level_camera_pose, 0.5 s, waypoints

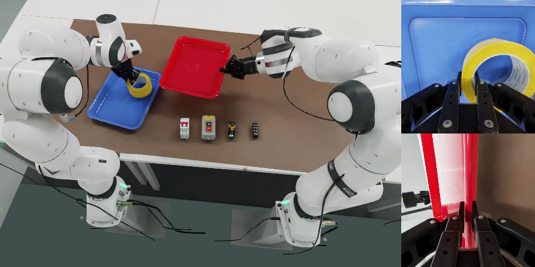R 116 857 754, -83 51 22, 49 86 -14, 11. L -319 926 740, 0 100 -1, 96 0 -29, 21. Camera 988, 2 89 45, 100 -2 0
R529714438417551522549586486011 L420731435500600499596500471021

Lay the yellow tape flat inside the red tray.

R528714441417550524548586486000 L420703434500600500596500473000
